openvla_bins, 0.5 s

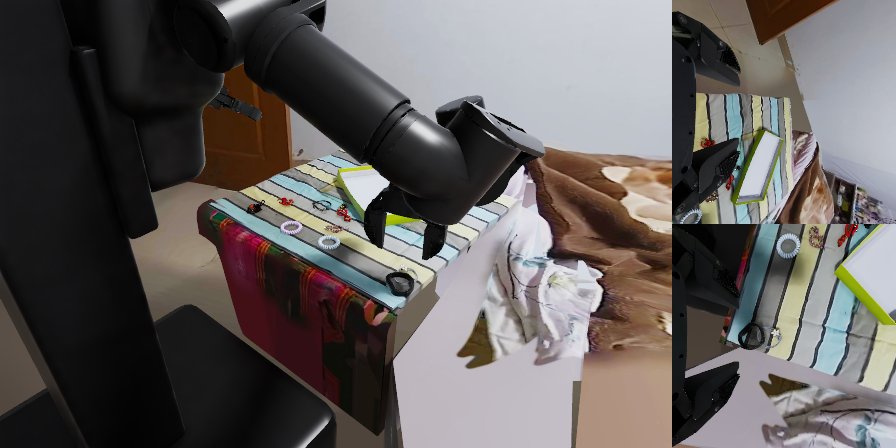R 132 66 915, 1 83 55, 91 23 -35, 82. L -215 -282 1181, 62 20 76, 67 37 -64, 82. Camera 622, 0 -84 -54

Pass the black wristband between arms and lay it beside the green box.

128 131 128 125 128 129 255 128 128 128 128 128 128 255
